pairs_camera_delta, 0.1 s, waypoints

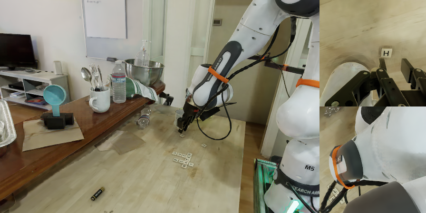R 114 114 983, -25 80 54, -67 26 -69, 31. Camera 518, 5 -92 -38

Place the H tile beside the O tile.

position x=+1 y=+7 z=+12 rotation rx=+0.6 ry=+1.4 rz=+1.8 grip=-1
